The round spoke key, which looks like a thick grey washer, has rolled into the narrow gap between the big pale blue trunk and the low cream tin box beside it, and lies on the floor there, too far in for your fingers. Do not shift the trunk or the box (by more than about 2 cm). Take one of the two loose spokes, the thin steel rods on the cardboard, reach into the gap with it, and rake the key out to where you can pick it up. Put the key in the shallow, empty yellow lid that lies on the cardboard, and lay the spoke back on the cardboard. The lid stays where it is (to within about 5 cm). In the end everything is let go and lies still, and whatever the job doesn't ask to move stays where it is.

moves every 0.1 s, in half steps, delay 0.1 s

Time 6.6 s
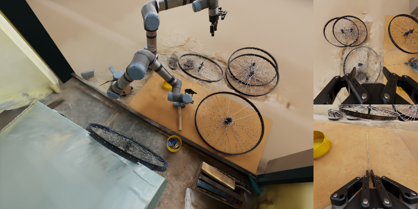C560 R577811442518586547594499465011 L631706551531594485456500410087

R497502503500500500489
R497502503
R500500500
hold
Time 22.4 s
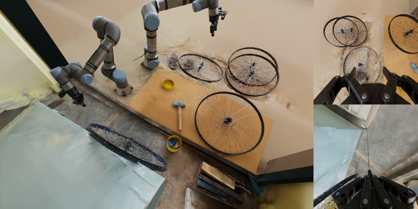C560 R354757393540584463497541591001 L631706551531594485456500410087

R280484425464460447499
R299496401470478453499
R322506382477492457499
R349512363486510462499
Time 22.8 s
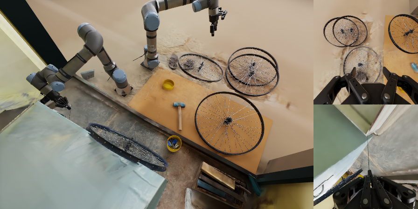C560 R332754384560570461494552585001 L631706551531594485456500410087

R367516350493520466499
R385520348499526469499
R395524352501528470499
R429534395502522477499
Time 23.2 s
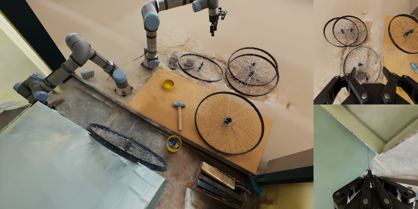C560 R315756367567558455507556583001 L631706551531594485456500410087

R458544436501514484499
R488544483501508493499
R506540517
R524532547
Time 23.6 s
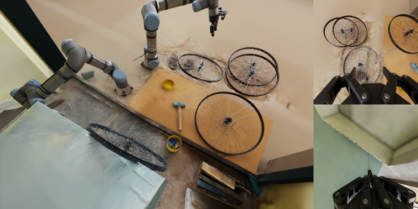C560 R309760358568554450517555582001 L631706551531594485456500410087

R535522568
R544510585
R551506595
R554504600
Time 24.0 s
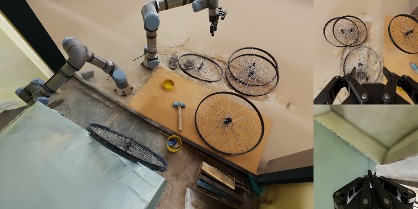C560 R313764365568554450518554582001 L631706551531594485456500410087

R557502603
R558502604
R558500604
R558500607
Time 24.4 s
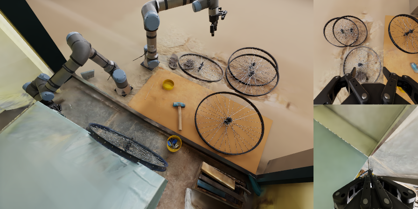C560 R320764378568554450518554582001 L631706551531594485456500410087

R558500607
R558502607
R558502607
R558502607
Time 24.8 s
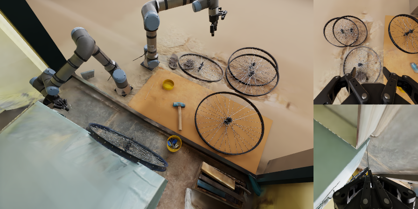C560 R326764389568554450518554582001 L631706551531594485456500410087

R560502606
R557500603
R557498600
R540474574
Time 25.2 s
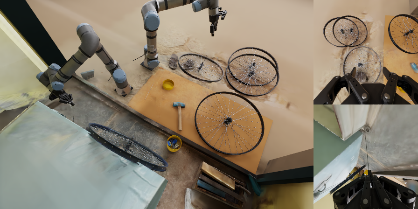C560 R334764404568554450518554582001 L631706551531594485456500410087

R526452549
R525440546
R528436552
R527444553
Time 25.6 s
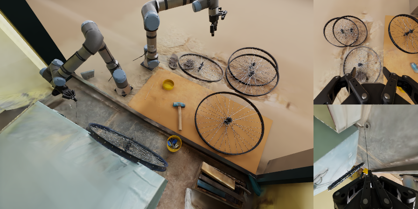C560 R338760410568554450518554582001 L631706551531594485456500410087

R527456550
R520472538
R513484524
R506490514
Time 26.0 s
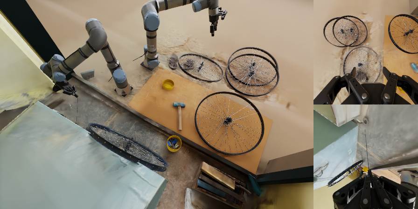C560 R341754415568554450518554582001 L631706551531594485456500410087

R503496508
R502498504
hold
hold
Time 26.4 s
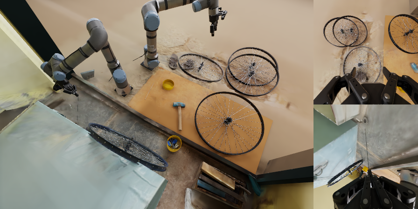C560 R342754417568554450518554582001 L631706551531594485456500410087

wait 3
R528492485504490501499
R556484470510478504499
R630466444522450515499
R697450425532426525499
R748438432538406538499
R780430448540392551499
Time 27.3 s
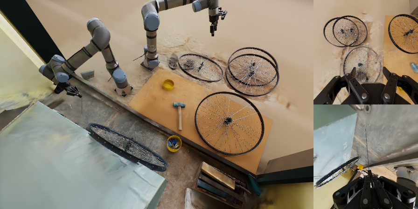C560 R355750411572560467500548588001 L631706551531594485456500410087

R778428482533388561499
R769428509525388567499
R737434528509390569499
R712440538496392568499
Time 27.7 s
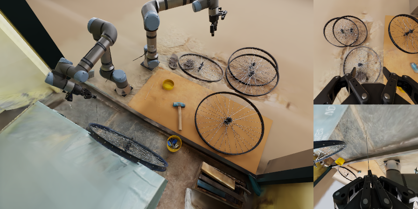C560 R389741406561578509451529582001 L631706551531594485456500410087

R683448530482394560499
R665454521473396552499
R656460504466394539499
R654464488463394528499
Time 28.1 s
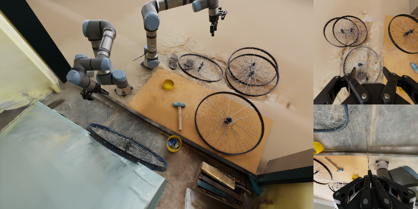C560 R412735410530592527414514550001 L631706551531594485456500410087

R662468471462390517499
R673472459462388508499
R692482450467384500499
R709490444470380494499
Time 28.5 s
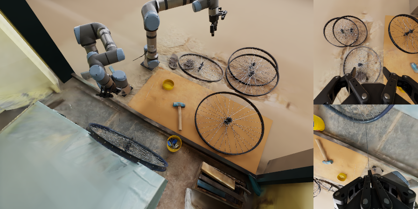C560 R431731407510597521401509505001 L631706551531594485456500410087

R730504442476376488499
R747516442481372485499
R763530454484370482499
R773540464488368481499
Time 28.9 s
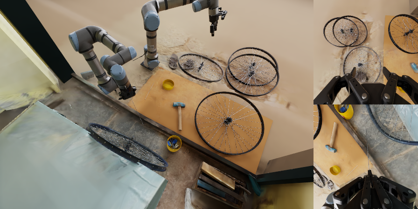C560 R457731400505599514412511454001 L631706551531594485456500410087

R781552485488368481499
R787560501489366479499
R791568527489366479499
R793576548489366479499
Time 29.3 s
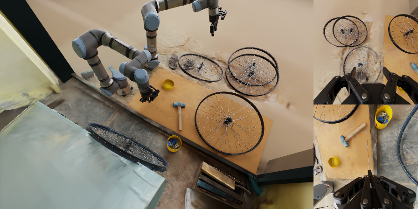C560 R490737396506599512450513414001 L631706551531594485456500410087

R792584575489366479499
R789592596489366479499
R782600620489366479499
R774608640489368479499
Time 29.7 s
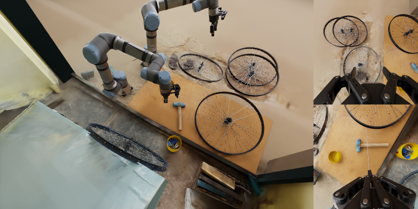C560 R525746403508599511505511401001 L631706551531594485456500410087

R754626654494374478499
R734640660498380476499
R698664651508392474499
R668684642516402474499
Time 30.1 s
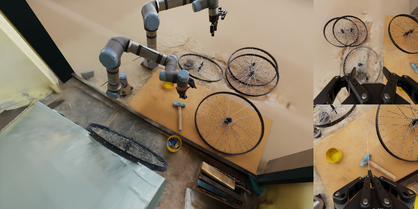C560 R556761420511599513556505417001 L631706551531594485456500410087

R627702619527418471499
R594716602534428469499
R558714582537440469499
R535708568539448468499
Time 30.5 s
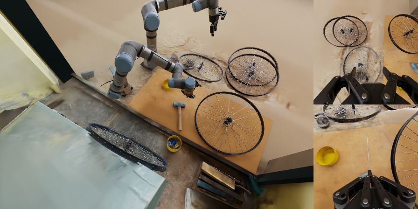C560 R575787437515594530584504446001 L631706551531594485456500410087

R515668545529464475499
R506630528519476482499
R501588517511486491499
R500560508507494496499
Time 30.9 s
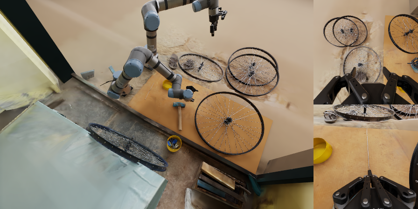C560 R577805442519589542591501459001 L631706551531594485456500410087

R500536506504498498521
R500522503501498499521
R500512503500500500521
R499508501500500500521
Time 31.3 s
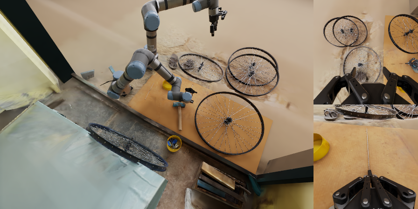C560 R577810442519588544592500461013 L631706551531594485456500410087

R499506501500500500509
R500504500
R500504500
hold
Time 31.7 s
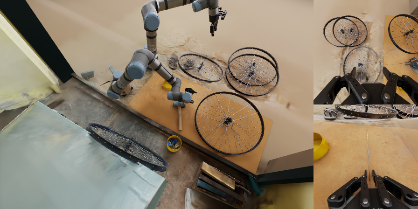C560 R577811442519588544592500461022 L631706551531594485456500410087

hold
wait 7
R499488499
R497476497
R488442492500500500506
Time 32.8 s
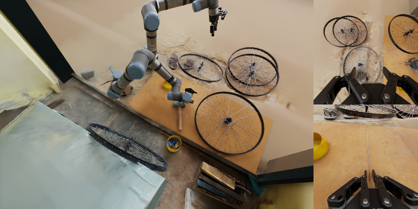C560 R577811442519588544592500461022 L631706551531594485456500410087

R483412484500500500506
R453386459499516507510
R429368436498530511510
R384364404496554521507
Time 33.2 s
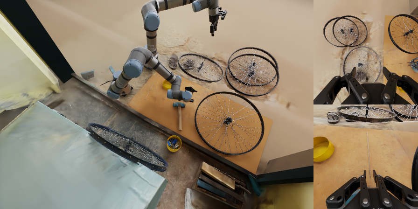C560 R574802440519588544591501459028 L631706551531594485456500410087

R348366381494574530506
R315372370494590536505
R292380368494598538505
R276390377494604538505
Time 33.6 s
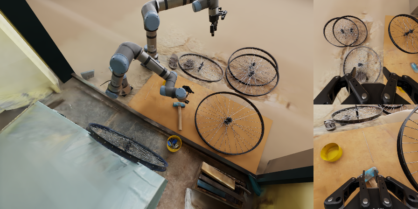C560 R555784425520591535573510432034 L631706551531594485456500410087

R265400385494606536505
R255410398494608536506
R248420411494610533505
R243432428494610533506
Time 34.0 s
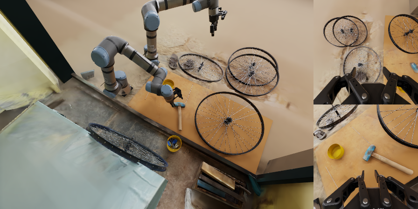C560 R531773413519595526539516410038 L631706551531594485456500410087

R239440441494612530505
R237452456494612530505
R236462468494612527500
R236474480492612526500
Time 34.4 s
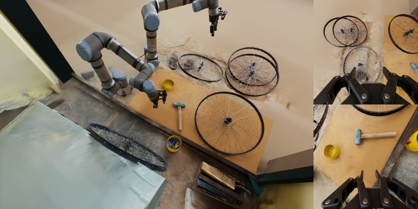C560 R500765404516598515492516402044 L631706551531594485456500410087

R238484489492612523500
R244494492492610523505
R249504492492608520500
R255512489493604519506
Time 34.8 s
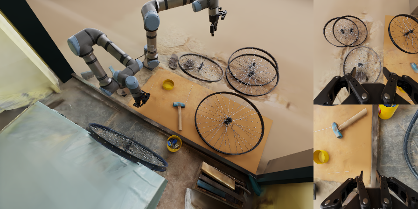C560 R469762402511599505447510416046 L631706551531594485456500410087

R259516487493600516506
R260520486496596513500
R263522486498594511500
R262524487499590510500
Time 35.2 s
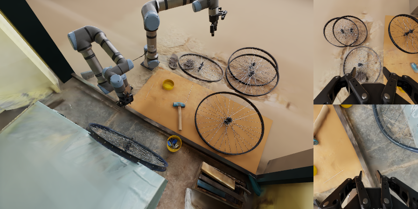C560 R440763400505600499417504445052 L631706551531594485456500410087

R259524490500588508500
R252526497500584506506
R245526505502582504506
R242532518501578501508
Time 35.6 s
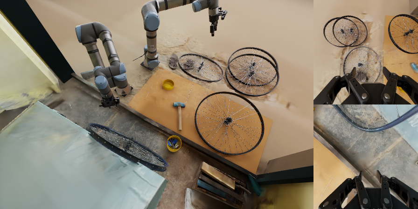C560 R411766398501600498402501479052 L631706551531594485456500410087

R239534529501576501508
R248542526496570502500
R256552520492566500500
R267566500483560503500
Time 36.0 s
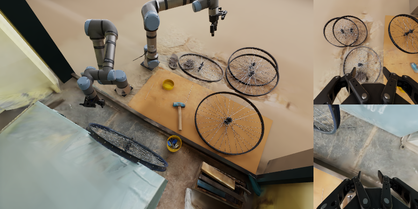C560 R376771400500600498401500514060 L631706551531594485456500410087

R276578481476554505500
R287592458469546509500
R295604444462542514500
R313604445462534517500
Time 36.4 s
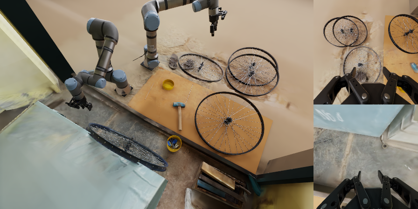C560 R353779397497599489406500534060 L631706551531594485456500410087

R332600451464530518500
R366580467472522515500
R399562479478518512500
R435540491485512508500
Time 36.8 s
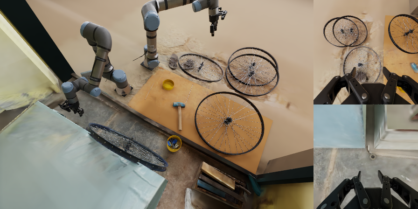C560 R332790391488596476411500546060 L631706551531594485456500410087

R462524497490506505500
R482514499
R492508500
R496504502
